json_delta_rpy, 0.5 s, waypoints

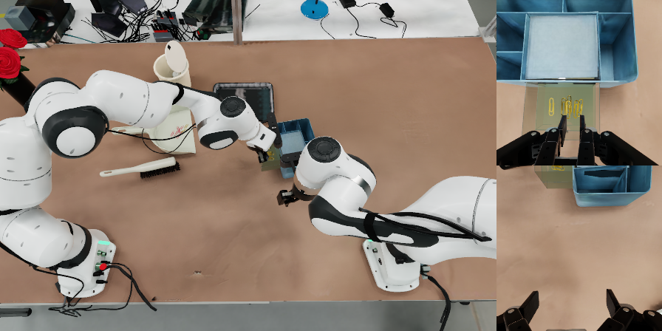R 113 -196 186, 0 -1 -100, 19 -98 1, 88. L 332 -98 87, 6 -29 -96, -98 -18 0, 21. Camera -192 -29 1141, 41 -1 -91, -2 -100 0

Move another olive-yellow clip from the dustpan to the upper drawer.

{"right": {"position": {"x": -0.6, "y": -0.8, "z": -0.7}, "rotation": {"roll": -0.1, "pitch": -0.1, "yaw": -0.2}, "grip": 1.00}, "left": {"position": {"x": 10.2, "y": 9.8, "z": 40.0}, "rotation": {"roll": -0.4, "pitch": 0.3, "yaw": 0.2}}}
